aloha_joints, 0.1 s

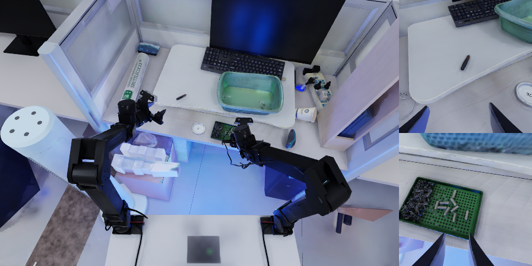R joints 31 84 41 -2 22 24, 351 -160 26, 71 1 -70, -1 -100 -2, 25. L joints -1 96 51 21 28 15, 464 198 82, 76 -51 -40, -56 -83 -1, 66. Camera -134 29 873, 51 -2 -86, 0 -100 2
[-0.017, 1.669, 0.894, 0.364, 0.497, 0.257, 0.76, 0.550, 1.469, 0.716, -0.040, 0.387, 0.416, 0.29]

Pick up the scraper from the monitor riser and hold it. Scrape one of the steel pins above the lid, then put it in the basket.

[-0.030, 1.812, 1.095, 0.228, 0.574, 0.335, 0.75, 0.634, 1.608, 0.854, -0.162, 0.441, 0.511, 0.28]
